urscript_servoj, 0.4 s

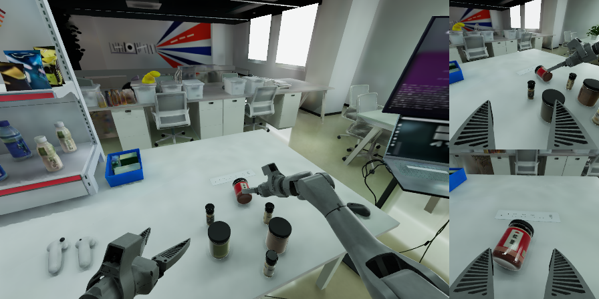R joints -26 -19 -18 -84 14 -52 18, 733 -130 106, 68 34 -65, 44 -90 -1, 114. L joints 113 6 -9 -160 -5 32 -14, 380 186 227, 87 -23 -43, -26 -97 -1, 119. Base. Camera 45 26 716, 87 -1 -50, 0 -100 1
servoj([-0.4461, -0.3318, -0.3111, -1.4741, 0.2362, -0.9098, 0.3067]) # right
rq_move(12) # right
servoj([1.9709, 0.1112, -0.1572, -2.7991, -0.0796, 0.5592, -0.2470]) # left
rq_move(3) # left
set_base([0.000, 0.000, 0.0000])

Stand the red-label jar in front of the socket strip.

servoj([-0.5026, -0.1518, -0.2519, -1.5862, 0.2137, -1.0585, 0.0268]) # right
rq_move(8) # right
set_base([0.000, 0.000, 0.0006])
